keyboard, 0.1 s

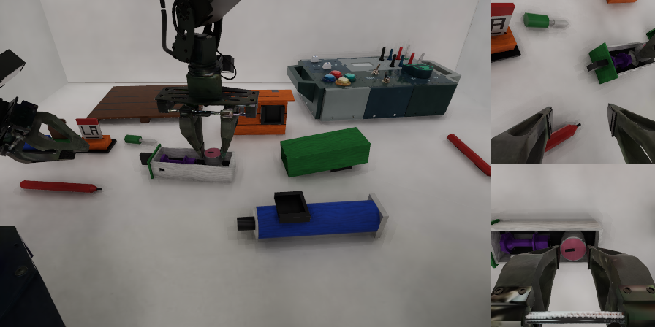R -59 275 406, 0 100 0, 99 0 -13, 31. L -278 255 383, 66 64 39, 75 -54 -39, 49. Camera 324, -1 60 80, 100 1 0

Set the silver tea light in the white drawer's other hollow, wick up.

R> x11
